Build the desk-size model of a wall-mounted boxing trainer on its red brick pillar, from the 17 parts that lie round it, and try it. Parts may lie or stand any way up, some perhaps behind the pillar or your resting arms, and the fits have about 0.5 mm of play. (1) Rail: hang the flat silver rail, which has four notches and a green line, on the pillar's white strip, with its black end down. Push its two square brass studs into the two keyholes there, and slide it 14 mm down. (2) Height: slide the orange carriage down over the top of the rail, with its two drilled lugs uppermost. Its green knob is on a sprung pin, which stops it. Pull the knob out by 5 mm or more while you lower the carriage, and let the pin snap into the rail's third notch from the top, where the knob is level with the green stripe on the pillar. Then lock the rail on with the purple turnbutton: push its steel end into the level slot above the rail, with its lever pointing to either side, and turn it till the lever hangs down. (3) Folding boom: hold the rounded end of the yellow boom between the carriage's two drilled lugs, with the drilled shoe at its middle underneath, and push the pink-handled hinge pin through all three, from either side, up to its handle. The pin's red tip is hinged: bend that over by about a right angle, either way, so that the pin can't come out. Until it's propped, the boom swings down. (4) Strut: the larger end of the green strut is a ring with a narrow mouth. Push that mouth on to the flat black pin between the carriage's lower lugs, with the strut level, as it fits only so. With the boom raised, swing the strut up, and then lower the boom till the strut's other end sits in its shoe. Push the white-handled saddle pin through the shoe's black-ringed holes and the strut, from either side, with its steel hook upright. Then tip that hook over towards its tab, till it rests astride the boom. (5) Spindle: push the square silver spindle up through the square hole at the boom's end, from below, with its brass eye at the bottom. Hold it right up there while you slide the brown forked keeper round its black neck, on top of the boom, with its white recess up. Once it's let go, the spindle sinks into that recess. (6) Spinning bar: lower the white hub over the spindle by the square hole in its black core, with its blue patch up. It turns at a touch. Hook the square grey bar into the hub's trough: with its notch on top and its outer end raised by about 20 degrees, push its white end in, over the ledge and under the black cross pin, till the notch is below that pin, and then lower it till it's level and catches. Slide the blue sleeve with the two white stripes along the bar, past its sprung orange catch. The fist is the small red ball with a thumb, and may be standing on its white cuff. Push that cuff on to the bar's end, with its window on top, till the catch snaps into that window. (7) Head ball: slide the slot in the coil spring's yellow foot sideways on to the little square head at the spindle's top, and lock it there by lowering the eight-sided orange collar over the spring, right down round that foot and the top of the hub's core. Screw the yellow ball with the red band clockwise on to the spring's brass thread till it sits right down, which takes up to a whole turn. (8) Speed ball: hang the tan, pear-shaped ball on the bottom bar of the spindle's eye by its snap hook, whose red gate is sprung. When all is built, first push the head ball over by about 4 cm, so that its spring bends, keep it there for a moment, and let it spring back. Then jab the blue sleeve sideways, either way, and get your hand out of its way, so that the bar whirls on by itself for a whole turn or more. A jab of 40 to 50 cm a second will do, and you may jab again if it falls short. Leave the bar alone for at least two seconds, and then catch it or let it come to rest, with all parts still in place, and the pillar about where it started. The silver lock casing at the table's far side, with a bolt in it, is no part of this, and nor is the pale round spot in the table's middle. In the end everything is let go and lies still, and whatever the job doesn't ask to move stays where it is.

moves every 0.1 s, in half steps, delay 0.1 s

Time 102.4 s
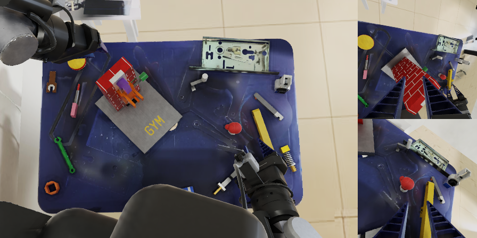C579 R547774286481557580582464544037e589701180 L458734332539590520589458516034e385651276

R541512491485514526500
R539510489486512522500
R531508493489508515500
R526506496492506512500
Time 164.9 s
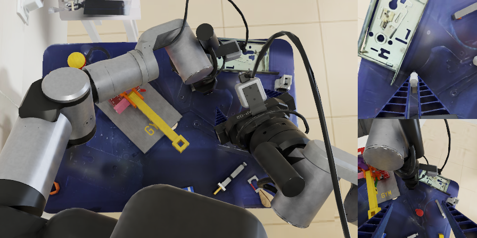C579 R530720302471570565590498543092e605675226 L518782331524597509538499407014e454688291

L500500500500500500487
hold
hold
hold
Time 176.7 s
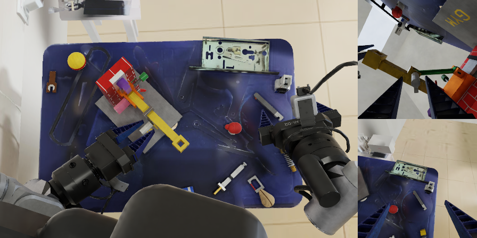C579 R559739303484566573597497524103e610675203 L484753293577523559439553559043e388691263

L464492477498496498500
L447486467495494495500
L464494475493496497500
L477496499487488495500
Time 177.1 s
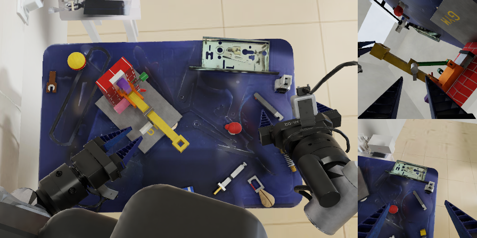C579 R559739303484566573597497524103e610675203 L477751289576522561439556556043e385688260

L476490514479478488500
L473488516478474485500
L475490516478474485500
L475492516476474485500
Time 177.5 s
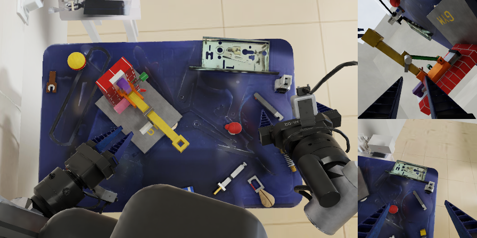C579 R559739303484566573597497524103e610675203 L472750291568526568437568538043e383687258

L475490516478474485500
L475492516478474485500
L475494516478474483500
L475492516478476483500
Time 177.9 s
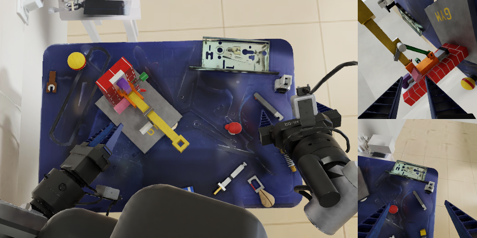C579 R559739303484566573597497524103e610675203 L466749294557531576441579513043e382686257

L475494516478474485500
L475494516480474484500
L477494516480474482500
L475496516480474484500
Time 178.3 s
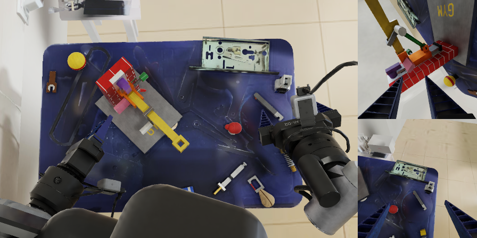C579 R559739303484566573597497524103e610675203 L461748298546538580451586488043e381684256

L477496516480474484500
R480494501498498500500 L475496518480474484500
R459490501498494500500 L477496517481474482500
R436488500498488500500 L481496515484476485500e494496493
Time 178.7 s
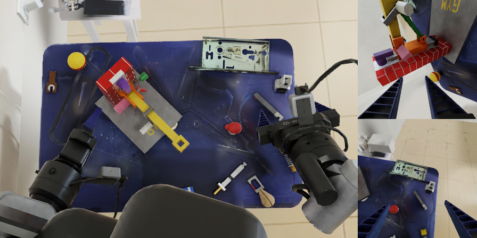C579 R557739303483567572597497525103e609676205 L455748301535545582466588466043e380682256

R430490498498486500500 L484498512487480489500e496496493
R424488501498486500500 L484498512487482489500
R455494500498492500500 L492498508492490494500
R455496500498490500500 L492496508494490493500
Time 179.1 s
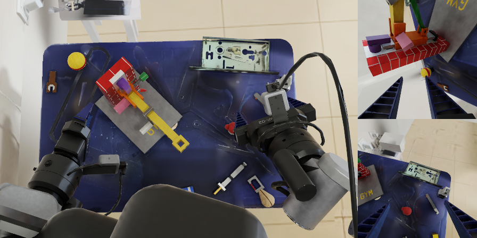C579 R544737303477568570594498533103e607681213 L452749303528551581479586453043e379681256

R438500500498488498500 L486500509490484490500
R426498500498488500500 L485500514490482490500
R457498500498492500500 L494496510494488493500
R457500502500492500500 L494496510494488493500
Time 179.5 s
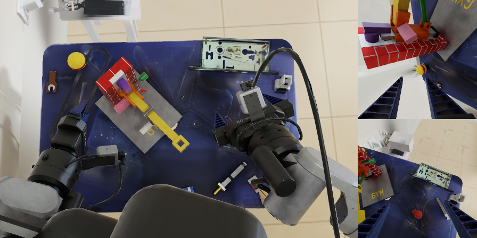C579 R532737303472569567592498540103e602686220 L449749305522555580489583446043e379680257

R441506501498488498500 L488502509491484490500
R426506498498486500500 L487500513491482488500
R459502501498492500500 L492498508494490493500
R459506501498492498500 L494496510494490493500
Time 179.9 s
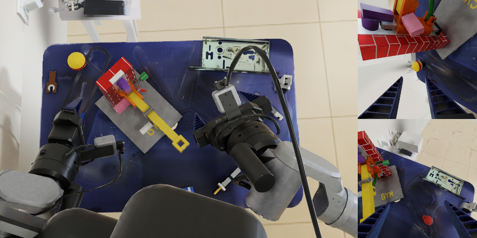C579 R521737304467570564588499547103e597690227 L446750306517559579501580440043e379680257

R443508503500490498500 L488502511490482492500
R428508500498486500500 L485498516491480490500
R461506501498492500500 L496498509494490493500
R461508501500492500500e473518516 L494500508494490493500
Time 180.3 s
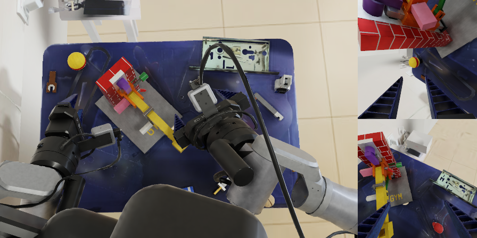C579 R509738304463570560584499553103e591693234 L444751308512563577512576436043e379679259

R440514499500490500500e460524523 L488502511491482490500
R430516498498488500500 L485500514491480490500
R461510501498492498500 L494496510497490495500
R462512503498492500500 L492498510495490495500
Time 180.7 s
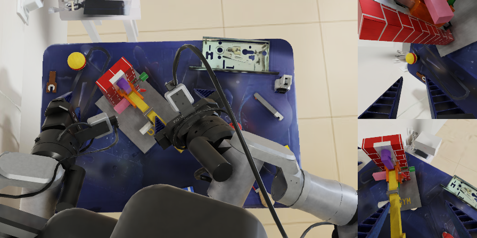C579 R498740304458571557580499560103e583696239 L441751309507567574524571433043e380678260

R443518503498490500500 L488504511490482490500
R432522499498488500500 L488500517491480490500
R461512501500492500500 L492498512497490495500
R463516500500494500500 L492500510497488495500
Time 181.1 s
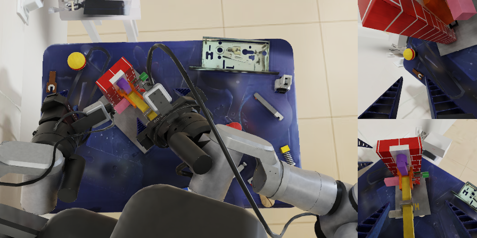C579 R487744304454571553576500565103e576698243 L439752311503572570535565432043e380676262

R445524502500490500500 L486504509492482492500
R434530501500486500500 L485502516491480490500
R466518502500494500500 L492500512497488495500
R492506500 L489502515494484493500e500500498
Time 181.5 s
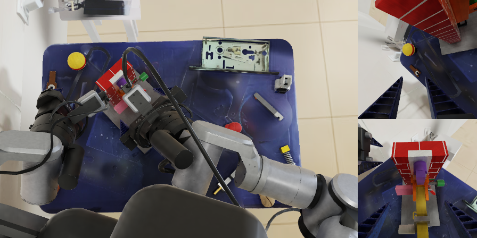C579 R476748304450571550571500570103e570700246 L436753312499575566547559434043e380675263

L481508515487474487500
L476506522488468484500
L476508522489468486500
L477508524489468486500
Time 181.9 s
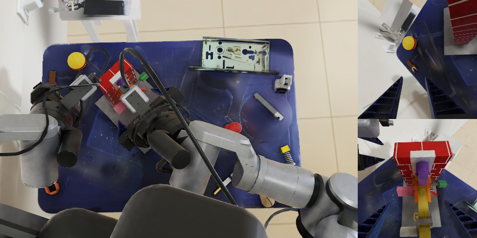C579 R476748304450571550571500570103e569700246 L432756315494581558564548440043e380673264

L475508524487468489500
L475512524487470489500
L479512523489470486500
L476514522487468487500
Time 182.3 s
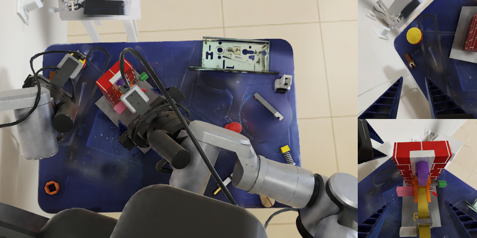C579 R476748304450571550571500570103e569700246 L427759318490588546581535452043e380672265

L477516524487468487500
L477520526485468487500
L479522523483470488500
L479524525483470488500
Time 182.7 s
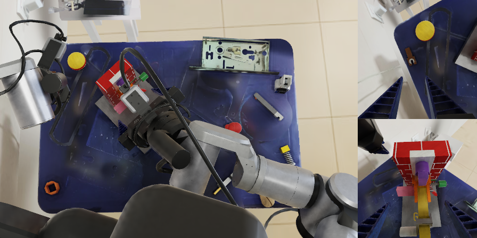C579 R476748304450571550571500570103e569700246 L422764321489594532593521469043e381672267

L481528523482470486500
L482528520481474488500
L484526518483480489500
L488522517486484491500
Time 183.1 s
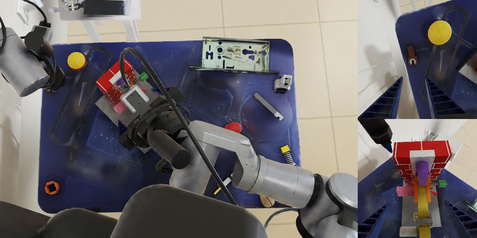C579 R476748304450571550571500570103e569700246 L418770325493598516598509485043e385676270

L491518512488488492500
L494514512490490494500
L495510507493492495500
L497508507495494495500
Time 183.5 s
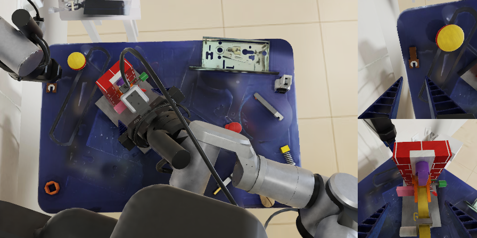C579 R476748304450571550571500570103e569700246 L416774327497600507600504493043e388679273

L499508506493496495500
L499508506493496497500e516518507
L499510506495494497500
L499508504495494497500
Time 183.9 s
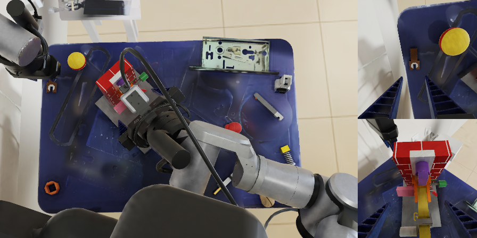C579 R476748304450571550571500570103e569700246 L415776328499600502600501496043e391681274

hold
L503498503
L504498501
L504500501
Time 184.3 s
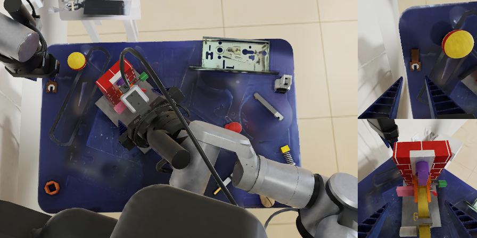C579 R476748304450571550571500570103e569700246 L415776328500600501600500498043e392683275

hold
hold
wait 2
R497506505
R492512508
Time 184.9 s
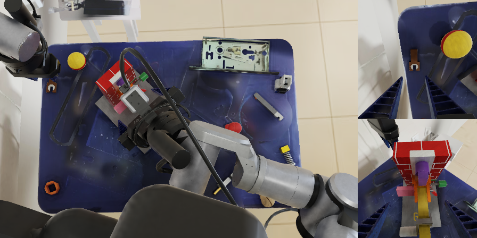C579 R476748305450571550571500570103e569700246 L415777328500600501600500498043e392683275

R488516509
R488516511
R490516510
R492512508
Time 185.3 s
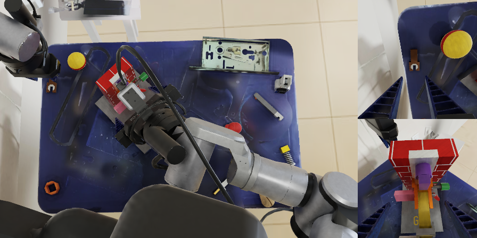C579 R474752307450571550571500570103e566701246 L415777328500600501600500498043e392683275

R493508506
R493506506
R491506504
R491508504
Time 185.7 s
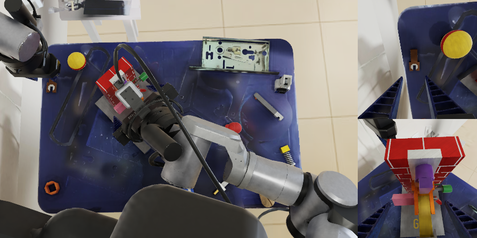C579 R472754308450571550571500570103e565701247 L415777328500600501600500498043e392683275

R493506504
R497502503e500490510
Re502490510
hold
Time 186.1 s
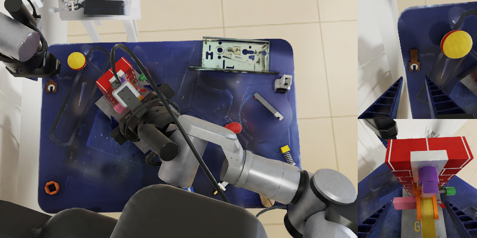C579 R471754308450571550571500570103e563701248 L415777328500600501600500498043e392683275

hold
R502500500500500500466
R502500500500500500466
R500500500500500500479
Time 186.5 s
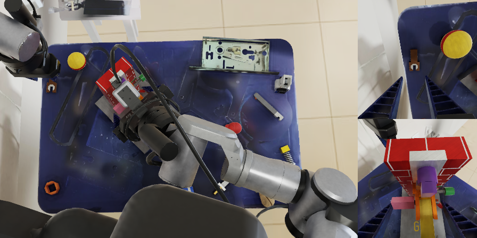C579 R471755308450571550571500570082e564701248 L415777328500600501600500498043e392683275

R500500500500500500495
R500500500500500500495
R500500500500500500495
R500500500500500500505
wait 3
L500514500
L500530498
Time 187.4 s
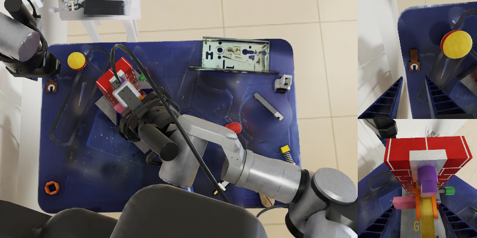C579 R471755308450571550571500570074e564701248 L415777328500600501600500498043e392683275

L499538496
L499536496
L499530496498500500500
L498524498
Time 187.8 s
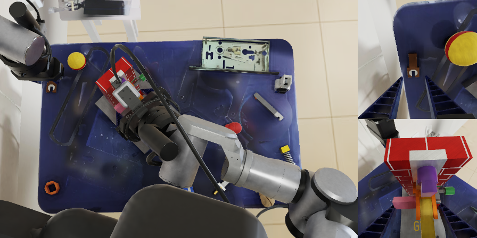C579 R471755308450571550571500570074e564701248 L416784328500600500600500498043e395686275

L498514500
L498510498
L498512500
L498514498
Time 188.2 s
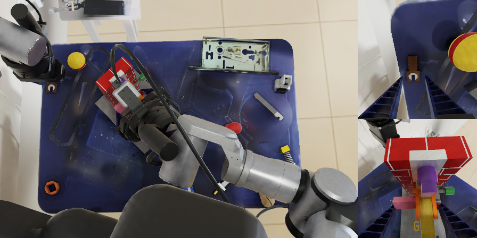C579 R471755308450571550571500570074e564701248 L416787328500600500600500498043e396688276

L498512498
L498512498
L500514500
L500510500
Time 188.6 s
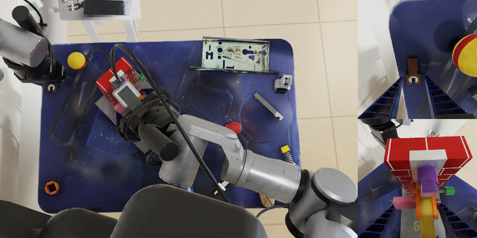C579 R471755308450571550571500570074e564701248 L416789328500600500600500498043e398689276

L498504498
hold
hold
hold
L498500498500500500460
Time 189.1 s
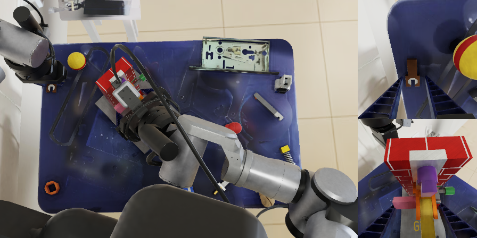C579 R471755308450571550571500570074e564701248 L416790328500600500600500498043e398690276

L498500498500500500460
L498500500500500500472
L498500500500500500475
L498500500500500500475
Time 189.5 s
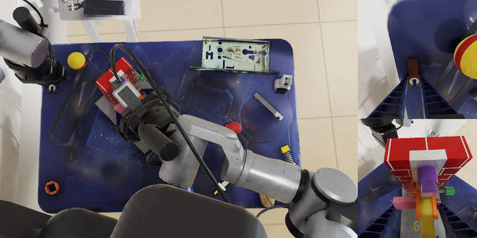C579 R471755308450571550571500570074e564701248 L416790328500600500600500498026e398690276

L500500500500500500475
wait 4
R500500500500500500519 L500486500
R500500500500500500519 L500472500
R508488492500500500511 L507452496500498498490
R517476484 L517436492499496496490
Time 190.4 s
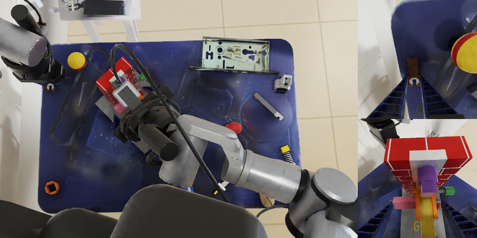C579 R471754308451571550571500570091e564700248 L416786327500600500600500498026e396688275

R511478485 L515450494
R522478481496502501500 L522456489499494494490
R541474472490508500500 L532448476498488490490
R549468470490510500500 L534440480500488490490
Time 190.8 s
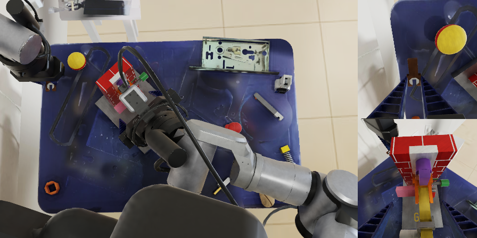C579 R477750304452572549572502569092e569699247 L420775325504600499600496504026e391683274

R527478482494504501500 L522464487499494494490
R531486483492508502500 L524466486499494494490
R548490475486514501500 L534452478496488493490
R555488471482516502500 L538442477498488492490
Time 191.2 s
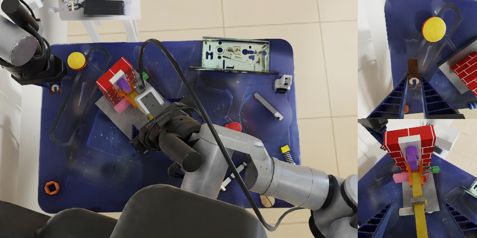C579 R485746299455576547577507563092e575697245 L425766321510600498599491512026e387678272

R531490485490510500500 L524464486499494494490e491496490
R529492485490510500500 L525466484499494494490e493500489
R540494477484514502500 L539456475496486491490
R548494477484516500500 L543446474495486489490
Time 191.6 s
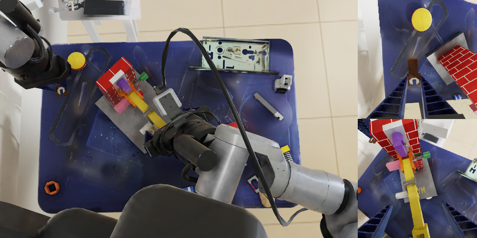C579 R494745294459581542583514555092e580696243 L432757317515599497597486521026e385676270

R527496486490510500500 L523468484499494494490
R526496486490510500500 L525470484499494494490
R536498477484516502500 L539458473494486491490
R542498478484518502500 L545450471495484489490
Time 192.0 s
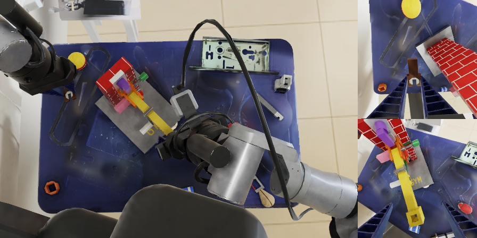C579 R501745290462585537587519545092e584694241 L439749312521598495594481529026e383673269

R526500486490510500500 L525470484499492494490
R522500487490510500500 L527472482497492495490
R529502481485514499500 L541460472493486489490
R534504480484516500500 L547454471493486489490
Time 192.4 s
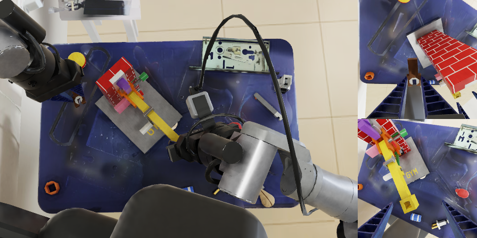C579 R507745286466588532591523534092e587693239 L446741307528596494589477539026e381671268

R522502487490510500500 L529472483497492495490
R520504487490512500500 L530474481496492493490
R524506480484516502500 L543462472493486489490
R530506479484516500500 L548458468493484489490e499508494
